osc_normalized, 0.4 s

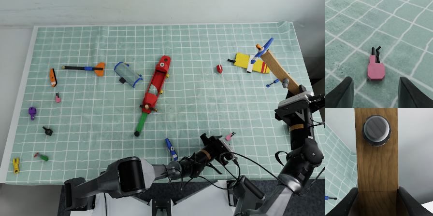R 291 -425 315, 95 -24 -18, 3 -51 86, 30. L 190 -259 34, 49 -71 -50, -82 -57 0, 38. Camera 6 0 928, 36 -1 -93, -2 -100 0

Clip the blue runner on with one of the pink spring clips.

[0.000, 0.000, 0.000, 0.000, 0.000, 0.000, 0.67, 0.046, -0.068, -0.045, 0.000, 0.000, 0.000, 0.29]
